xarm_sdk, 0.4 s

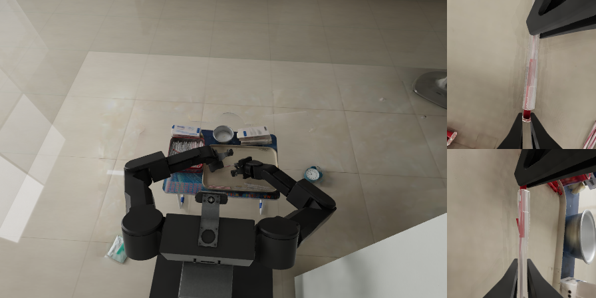R 466 -82 44, 47 63 -62, 68 18 70, 8. L 448 4 48, 13 -33 -94, -93 -38 0, 7. Camera -180 -43 1248, 52 2 -85, 7 -100 1
right.set_servo_cartesian([466.5, -82.1, 43.8, 131.3, -20.2, 126.5])
right.set_gripper_position(70)
left.set_servo_cartesian([447.7, 4.2, 47.9, 180.0, -20.6, -67.7])
left.set_gripper_position(61)

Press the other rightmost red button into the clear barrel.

right.set_servo_cartesian([466.0, -80.5, 48.2, 130.8, -20.0, 127.3])
right.set_gripper_position(31)
left.set_servo_cartesian([447.5, 1.0, 48.3, 180.0, -20.7, -67.7])
left.set_gripper_position(156)
